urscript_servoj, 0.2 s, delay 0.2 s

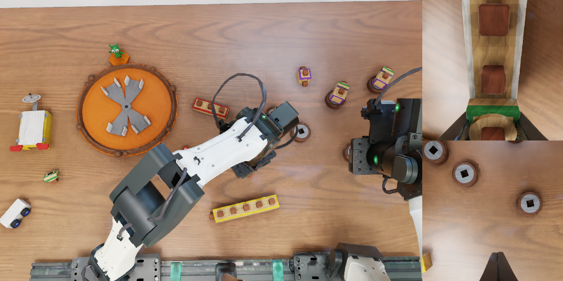R joints -6 60 59 -65 -3 -7, 229 -269 211, 42 0 -91, 1 -100 0, 0. L joints -53 121 87 -56 1 -81, 244 -54 45, -1 0 -100, 50 -87 0, 30. Camera 23 33 887, 32 0 -95, -1 -100 0
servoj([-0.1012, 1.0399, 1.0228, -1.1336, -0.0553, -0.1193]) # right
rq_move(255) # right
servoj([-0.9256, 2.1082, 1.5226, -0.9843, 0.0257, -1.4144]) # left
rq_move(170) # left

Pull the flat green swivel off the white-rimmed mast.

servoj([-0.9199, 2.0799, 1.5778, -1.0532, 0.0347, -1.4162]) # left
rq_move(255) # left
